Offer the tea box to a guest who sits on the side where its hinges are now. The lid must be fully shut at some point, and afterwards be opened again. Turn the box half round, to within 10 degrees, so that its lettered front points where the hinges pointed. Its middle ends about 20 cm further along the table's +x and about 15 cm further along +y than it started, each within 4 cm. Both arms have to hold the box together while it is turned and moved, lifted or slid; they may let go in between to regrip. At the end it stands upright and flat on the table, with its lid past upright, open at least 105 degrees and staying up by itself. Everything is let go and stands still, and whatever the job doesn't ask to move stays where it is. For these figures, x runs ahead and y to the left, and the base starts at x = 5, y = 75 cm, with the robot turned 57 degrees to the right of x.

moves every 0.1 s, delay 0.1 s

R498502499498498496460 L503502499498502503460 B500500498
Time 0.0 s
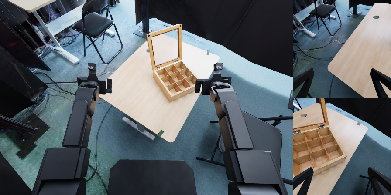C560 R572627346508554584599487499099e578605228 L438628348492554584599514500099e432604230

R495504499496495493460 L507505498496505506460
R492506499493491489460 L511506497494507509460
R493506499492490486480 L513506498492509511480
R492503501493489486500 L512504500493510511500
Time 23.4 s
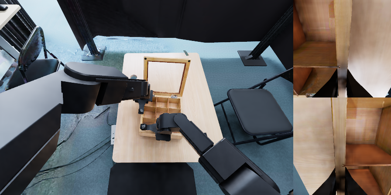C560 R520670289496600500508500600012e577604241 L497669336502600509400501508012e461562299

B500521499
B500521499
B500521499
B501521499
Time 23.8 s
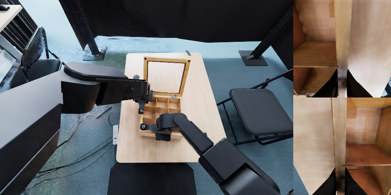C559 R516670296496600500509500600012e573604247 L493670343502600509400501508012e457562306

B501516500
B501511500
B500507500
hold
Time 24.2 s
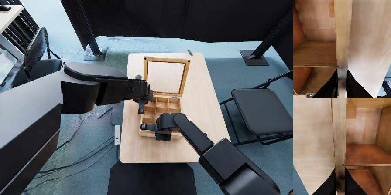C559 R518672295496600500509500600012e575606246 L495671342502600509400501509012e459564305

hold
hold
hold
R501500500500500500534 L500499500500500500535
R501499500500500500534 L500499500500500500535
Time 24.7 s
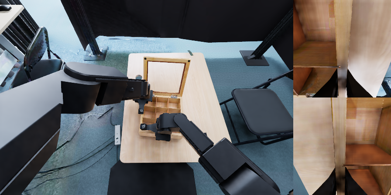C559 R518672295496600500509500600017e575606246 L495671342502600509400501508017e459564305

R501499500500500500523 L503499499500501500524
R500498501500500500505 L506498498500501499506
R500487502501500501500 L506488498
R500477502 L505479499
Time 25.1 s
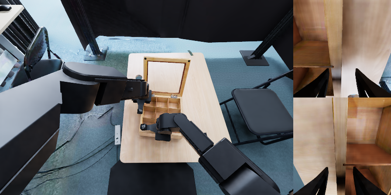C559 R518671295497600500509501600045e575606245 L493671342500600509400499507045e458563305

R500472508511500504500 L505473502
R500475507518500505500 L505474502
R507476503519499504500 L506477498
R507475505518498504500 L506478497
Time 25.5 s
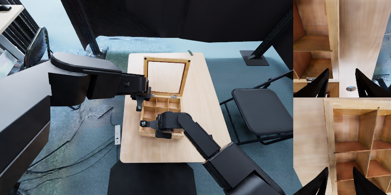C559 R518662299492598515510485598045e579606242 L492663343499599510400498508046e453558308

R507470513518498505500 L504479497499501498500
R507468516518498506500 L502479497
R507479509511498503500 L503485498
R507481508508498502522 L503488496498501498500
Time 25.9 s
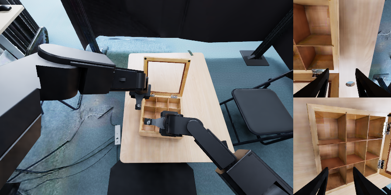C559 R520651305485591538510463592045e587604238 L492657341499600509400499508046e449554310

R506477515508498503522 L500489494
R510471521510499503513 L497487495499500499500
R512470526509499504500 L496489494499500499500
R512466532509499504500 L498490493498501499500
